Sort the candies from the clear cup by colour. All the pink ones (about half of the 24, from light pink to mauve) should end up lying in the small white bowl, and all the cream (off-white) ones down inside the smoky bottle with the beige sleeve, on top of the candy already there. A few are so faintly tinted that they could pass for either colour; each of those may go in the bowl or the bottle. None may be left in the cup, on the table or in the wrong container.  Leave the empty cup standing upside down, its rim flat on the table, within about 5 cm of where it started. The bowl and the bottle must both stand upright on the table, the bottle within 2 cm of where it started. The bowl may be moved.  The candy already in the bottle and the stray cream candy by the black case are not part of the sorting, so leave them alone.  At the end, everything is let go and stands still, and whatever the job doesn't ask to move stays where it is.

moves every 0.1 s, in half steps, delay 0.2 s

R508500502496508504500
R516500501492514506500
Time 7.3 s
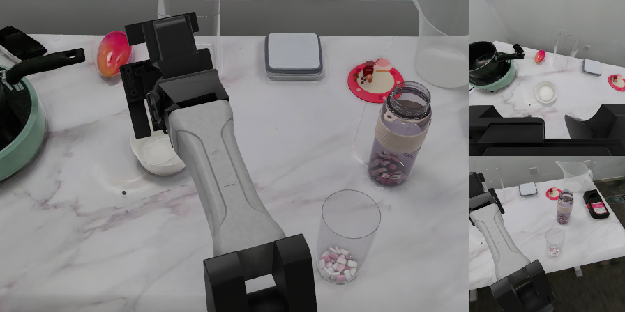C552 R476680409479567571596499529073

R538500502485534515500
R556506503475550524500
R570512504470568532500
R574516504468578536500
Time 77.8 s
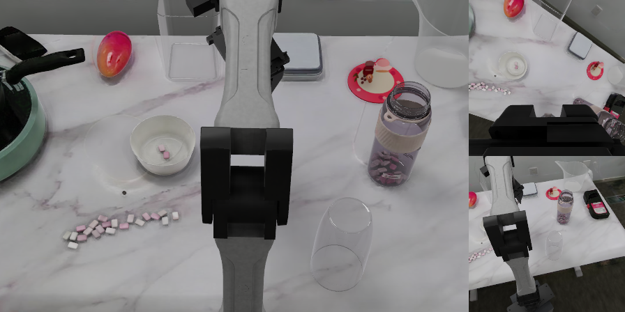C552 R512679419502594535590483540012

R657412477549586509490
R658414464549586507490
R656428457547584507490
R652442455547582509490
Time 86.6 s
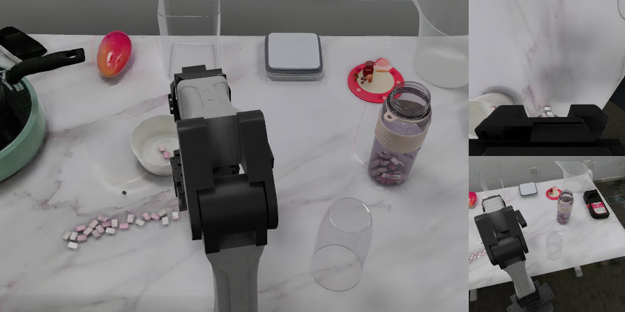C552 R479725402500600501524501403027

R492510498500506502507
R486518499498512502507
R482532495496512500500
R480540495496510500500
R486540493496508500500
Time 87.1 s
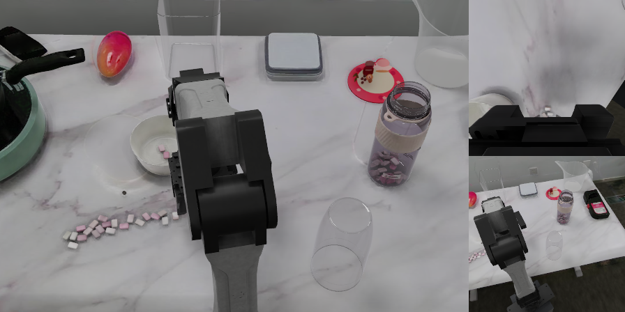C552 R477727402500600501522501402034

R490534493496506500500
R494524498
R496518502
R498510502
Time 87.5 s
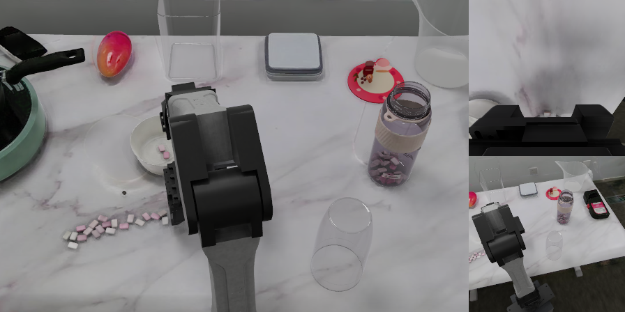C552 R475733401500600500519500402034

hold
hold
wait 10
R500504500498502500466
R500504500498502500466
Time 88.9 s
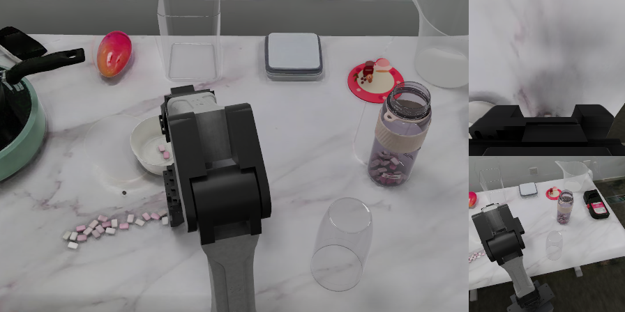C552 R475735401500600500518499402034

R500504496496500500481
R502504494496500500489
R502504496496500500489
R502504494496500500489
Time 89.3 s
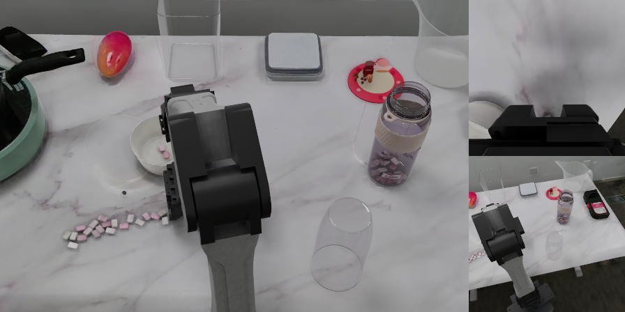C552 R475735402500600501517501401012

R502504494
R502504494
R502504494
R502504494
R502504496
R500504496
R500502496
R500502496
R500502498
R500502496
R500502496
R500502498
R500502498
R500502498
R498474506508500502490
R497446514518500505490
R494408526526478504490
R488372541534458504490
R486376565546428501490
R485396581556406499490
R488428575555390489490
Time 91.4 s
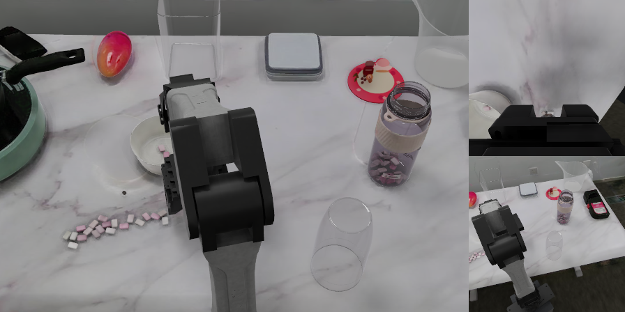C552 R474726403499600504527504404012

R494446572555384481490
R499456576556384473490
R505466580556384467490
R509472582556386459490
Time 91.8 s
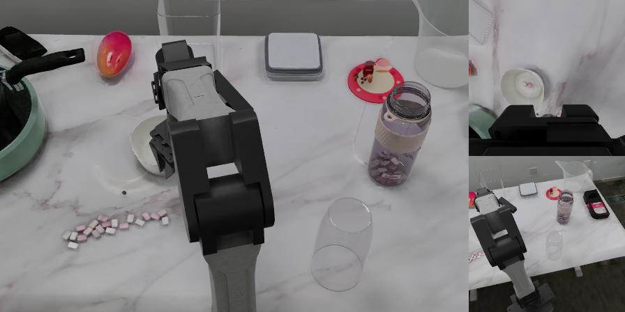C552 R471718415492596528569525432012

R511474585555390453490
R505482590555392447490
R502488594557394442490
R490518563537420454490
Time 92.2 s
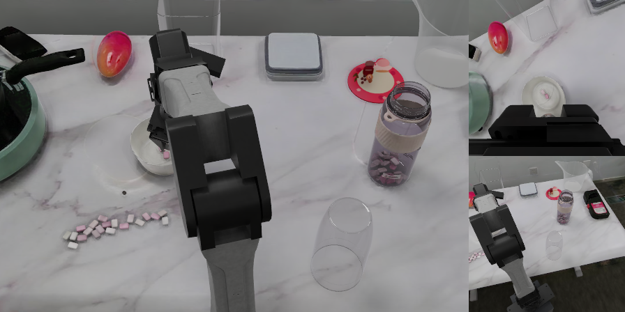C552 R470718427487587547596523485012

R484544529518446467490
R484546505505470480490
R490538495501484488490
R496514496502492494490
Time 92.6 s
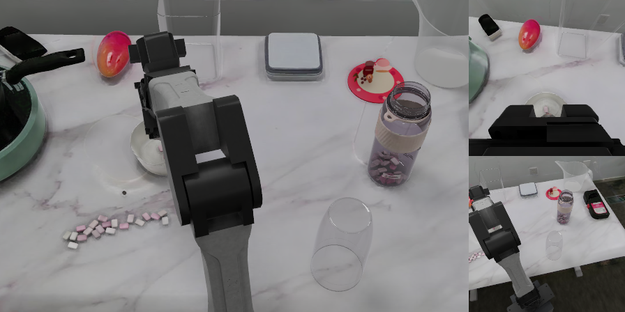C552 R467724436482582555597504525012

R496496502506496496490
R498490504506496498516
R498492504506496498516
R500490506506498498515
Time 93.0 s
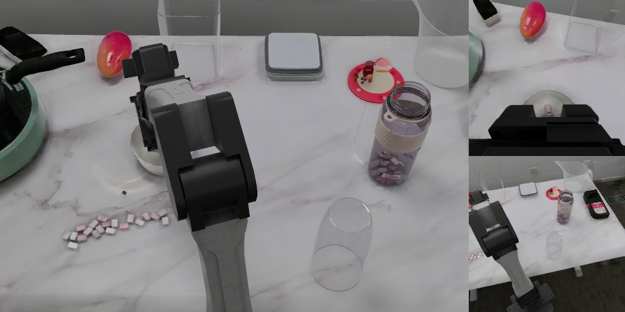C552 R466729434482583552596503529012

R500490506506498498500
R500490506506498498500
R500490506506498498500
R500490506506498498500
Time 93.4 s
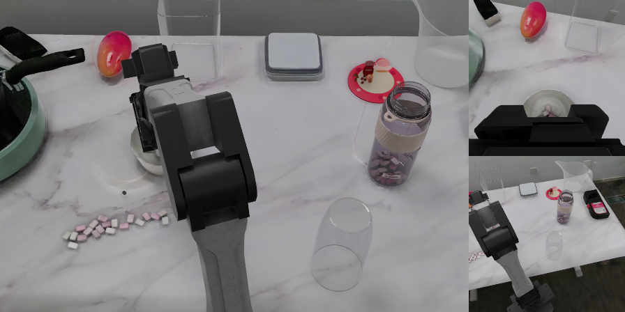C552 R466729434482583552596503529027

R500490504506498498500
R500492502
R500492502
R500490502
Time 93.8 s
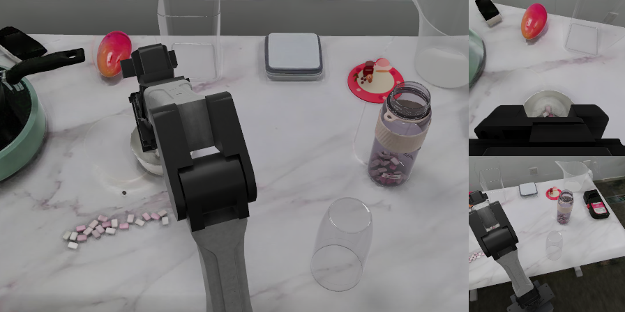C552 R466729435482583553595502530027

R500490502
R500490502
R500490502
R500490504
R500454508512500501500
R499418512520500505500
R509380485508498498500
R520352459494494492500
R534364426477490483500
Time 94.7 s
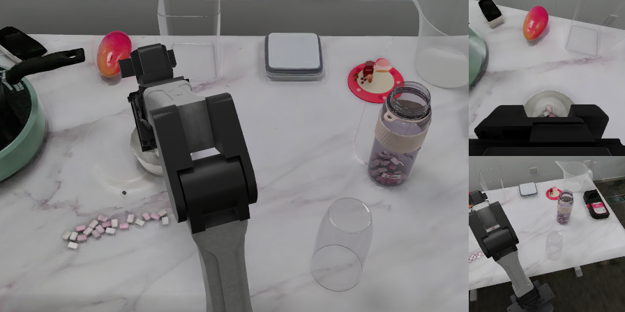C552 R466727433482583552595502531027

R543382407471486480500
R543432385459484478500
R535472382453484479500
R506518428465490486500
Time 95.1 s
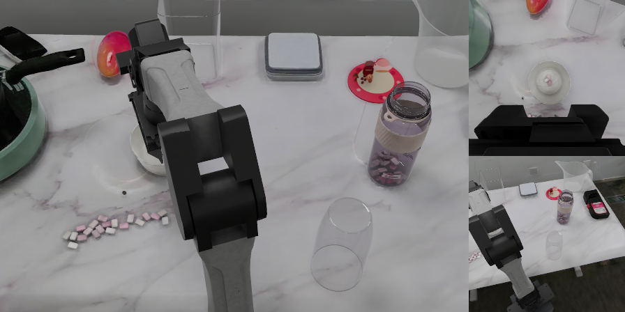C552 R473713414490596527593500536027

R480550471479498491500
R477562491488502495500
R487560487488506495500
R491540490494510496500
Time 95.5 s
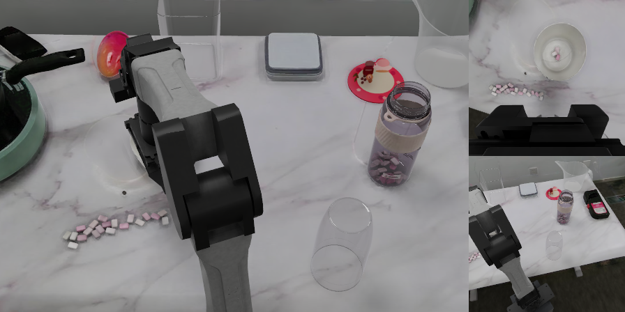C552 R473716401496600506591501542027

R492528496498510498500
R492520496498508498500
R494516496498508498500
R496510498498506498500
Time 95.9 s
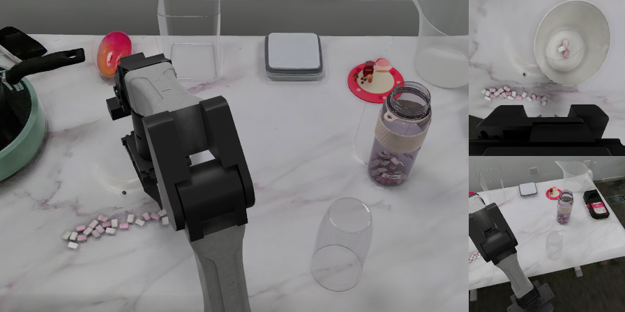C552 R472723400497600502591501541027

R498506498500506498500
hold
hold
hold
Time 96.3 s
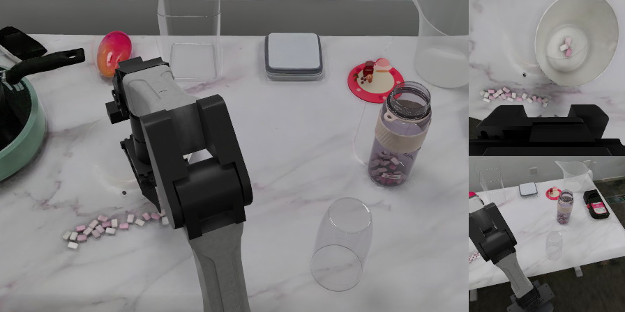C552 R471725399498600501591502540027

hold
hold
hold
R502508494498508498493
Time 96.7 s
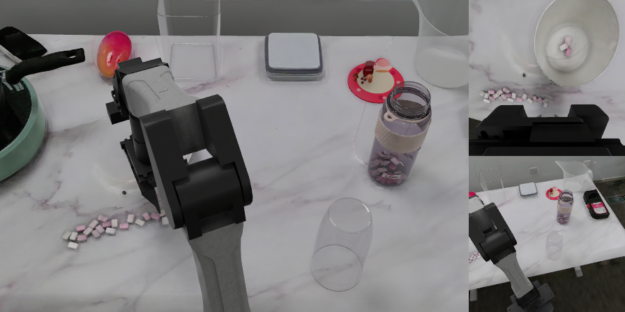C552 R471725399498600501592501539027

R503518486496512498493
R499532484496510498500
R495542486496508498500
R493540490496506498500
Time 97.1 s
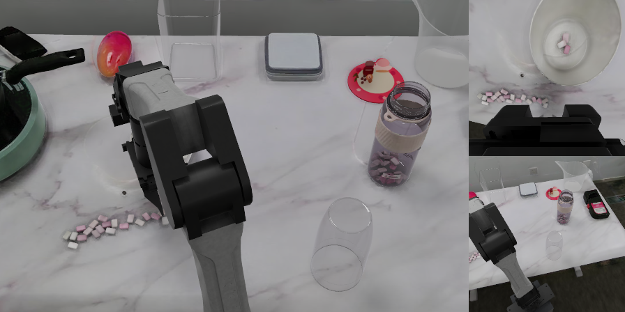C552 R471727398499600501594501535019

R493534490494504498500
R496524496
R496518500
R498510500
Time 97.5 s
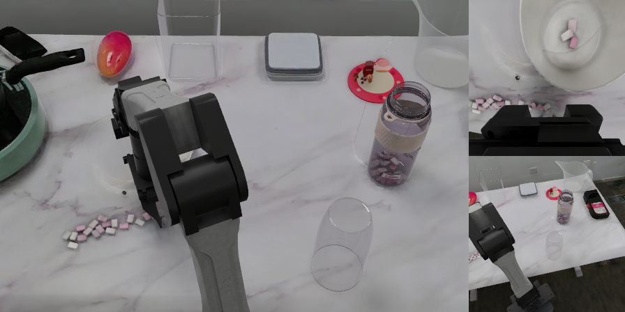C552 R470733397500600499595500533020

R498504500
hold
hold
hold
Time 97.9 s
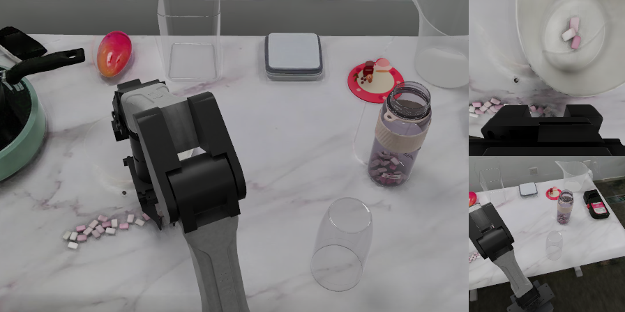C552 R470735397500600499595500532020

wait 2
R498502500498500500480
R498502500498500500480
R504502502500500498493
R506502504500500498494
R506502502500500498494
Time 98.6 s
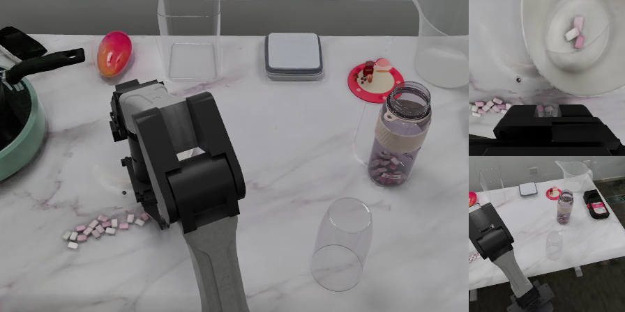C552 R469735396499600498595501532007

R506502502
R506502502
R506502502
R506502502
R506502502
R506502502
R506502502
R506502502
R504502502
R504502502
R504502502
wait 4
R499474510510500503494
R495444518520500507494
R496396530520502507494
R492348541521502509494
R502312564527508512494
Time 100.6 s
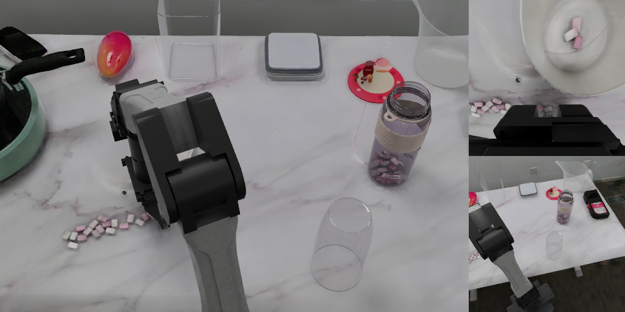C552 R470733396500600499595500532007

R517298581535514518494
R553306583539522518494
R577320582543526515494
R603344576545530513494
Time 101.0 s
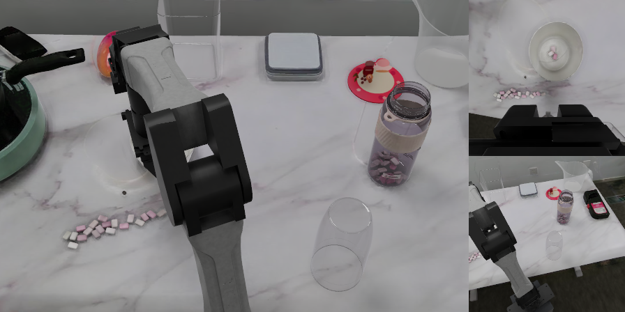C552 R472710404499600504596500526007

R619360573547532509494
R638380562544534505494
R648392555544534503494
R655408541542534499494
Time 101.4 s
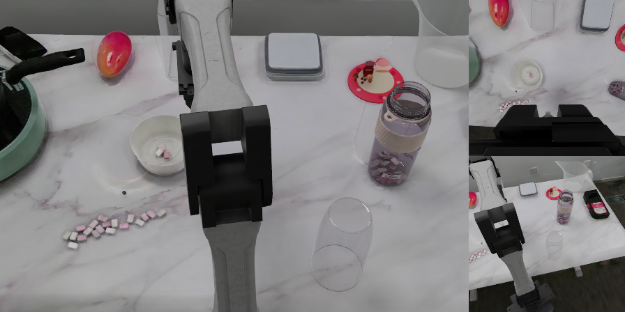C552 R491689419498597524600500506007

R658418533542534495494
R659424518540532492494
R663424506537532490494
R666428490535532486494
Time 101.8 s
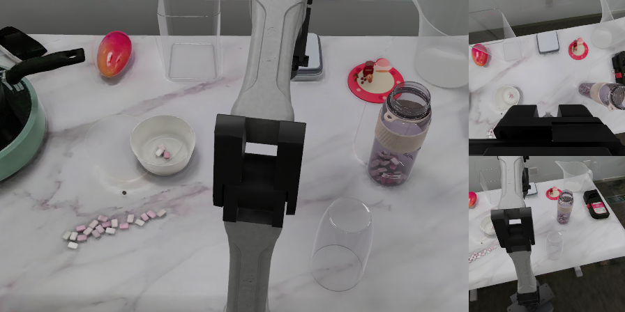C552 R519679427508591541598500481007

R667430482535534484494
R663448470531534484494
R660460462529534484494
R605500478516524495494
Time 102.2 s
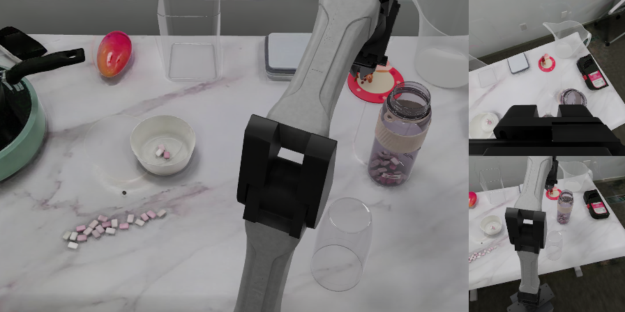C552 R551673427525582551591498459007

R550532497506512504494
R505534518504502508494
R485538523501498512494
R479522515503498510494
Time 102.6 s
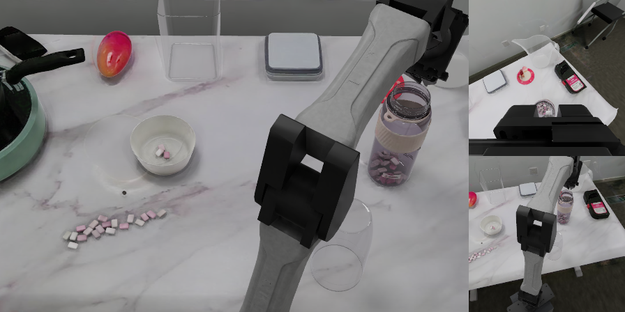C552 R571675424539576552583496444007

R479502515504498508494
R477490511506496506518
R479486511508496504518
R479482509508496504516
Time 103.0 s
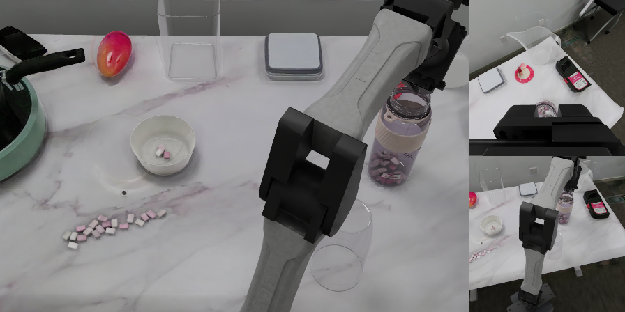C552 R572682426537579549582497443007

R479482509508496504500
R479482509508494504500
R479482509508494504500
R479482509508494504500
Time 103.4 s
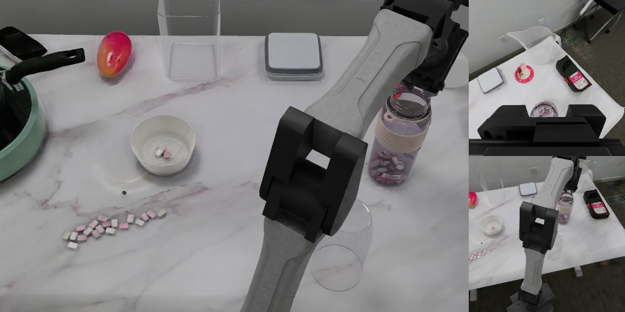C552 R572682426536579549582498443024

R478482507508494504500
R478482507506494504500
R478482507506494504500
R479482509508494504500
R478482507508496504500
R478482507508494504500
R478482507506494504500
R478482507508494504500
R479482509508494504500
R474444500516494497500
R467408490522494493500
R424402509520490499500
R383398527516484507500
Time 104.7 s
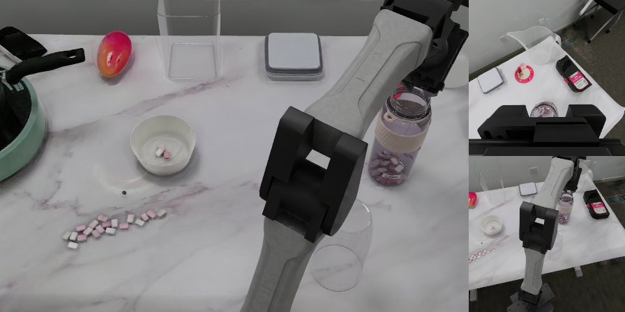C552 R572682426537579549582498443024

R345416549515480515500
R331438560515478519500
R326476546505480524500
R324494537500482526500
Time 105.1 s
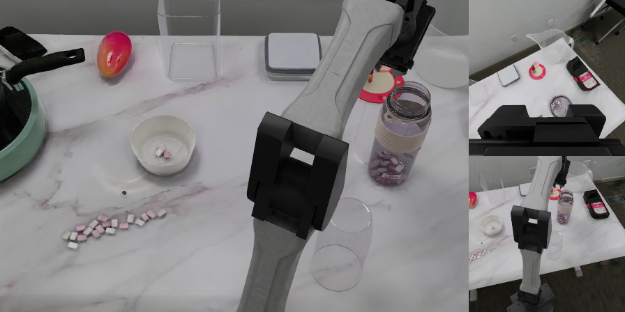C552 R555673430529580553587501450024

R325498525498484526500
R323494517498486526500
R324494503495486524500
R323498495495486524500
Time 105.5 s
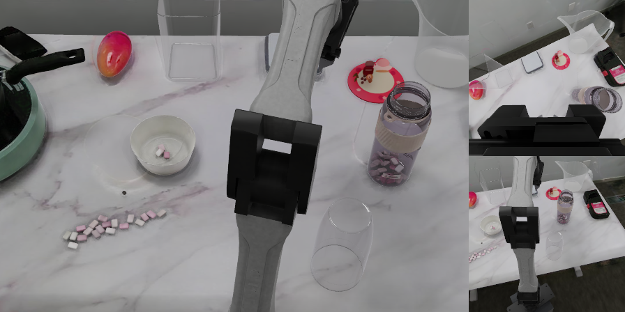C552 R527677435514586549591508460024

R325504482493488522500
R328514466487488523500
R332526446481488519500
R336528438481488519500
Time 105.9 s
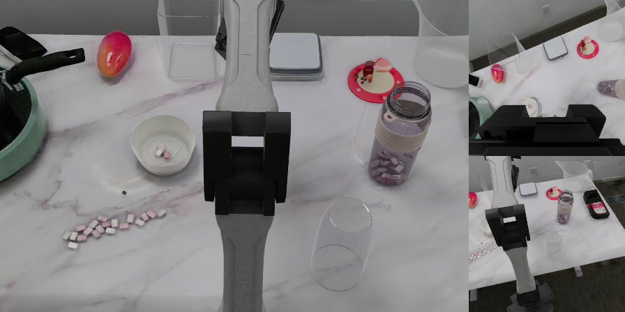C552 R499680435502589545594513469024

R343532425481490517500
R349530415481490515500
R358530404483492513500
R366526402487492513500
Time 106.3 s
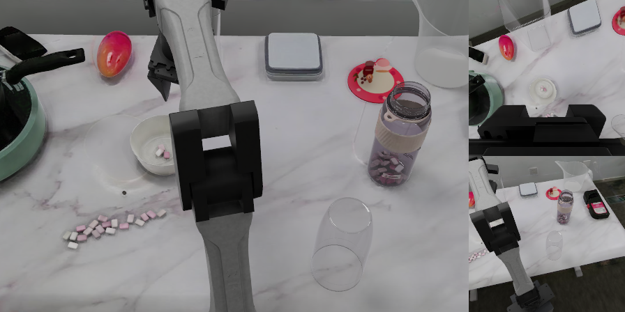C552 R473690425495595531596513476024

R379528389487492511500
R389528384487494511500
R403538384486498507500
R411550389484500505500
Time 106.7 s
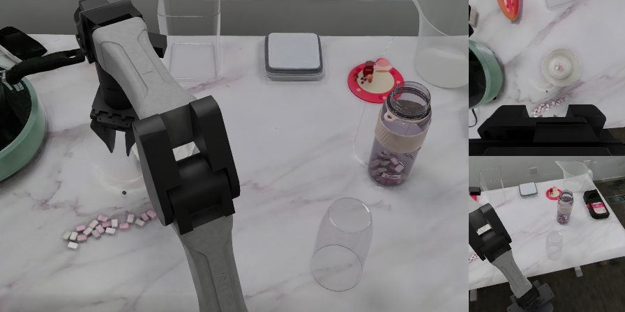C552 R452703409494598517598509483024

R431552416486506503500
R446552441486510503500
R464544466490512503500
R474542473488510503500
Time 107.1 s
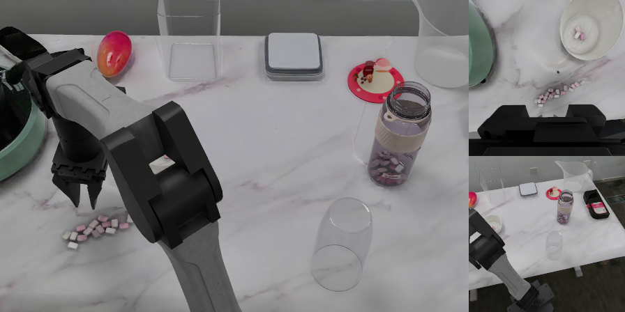C552 R439715393497600508599504485024

R479528477492508504500
R477516479494506506500
R477508479494504506500
R477504479494502506500
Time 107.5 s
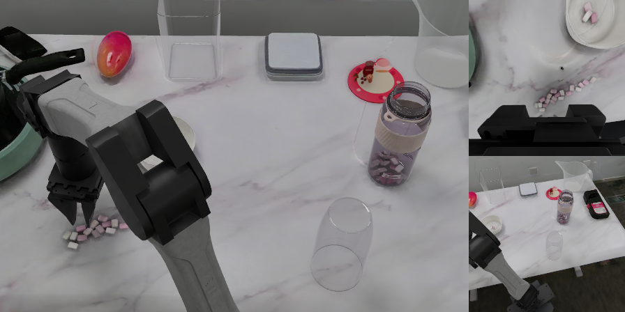C552 R437724391500600504598501481024

R481498483496502506500
R483492485496502508500
R483490487496500508500
R485490487496500508500
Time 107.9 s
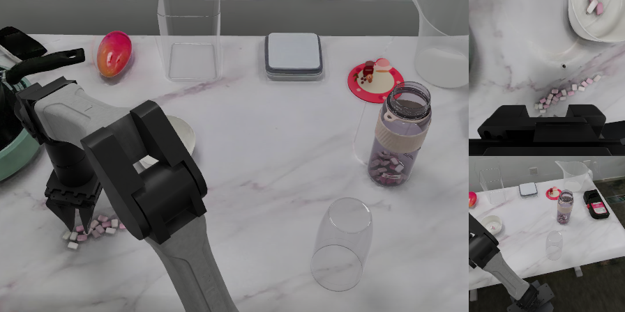C552 R436726390501600503598499480024

R485490487496500508500
R483488487498500508500
R483488487498500508500
R485488487498500508500
R485488487496500508500
R485488487496500508500
R485488487498500508500
R485488487498500508500
R485488487498500508500
R485486489498500508500
R485486489498500508500
R485486489498500508500
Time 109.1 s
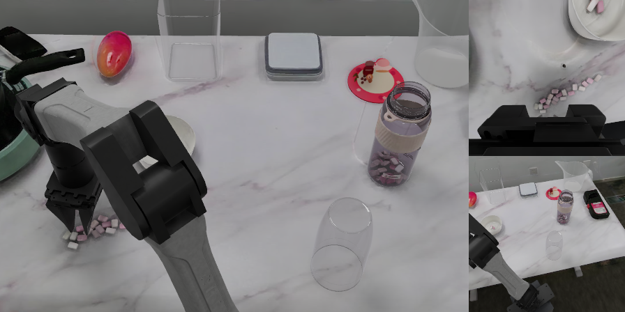C552 R436727390501600503598499479024

R485486491498500508500
R485486491498500508500
R483492485496488508506
R481500481496476506506
R477516477494478504500
R476532475492484502500
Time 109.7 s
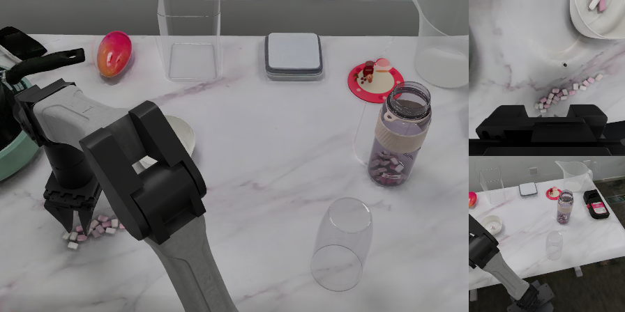C552 R436727389501600503598500481028

R481534477492492502500
R487528477492496502500
R489518483494498504500
R487510489494500504500
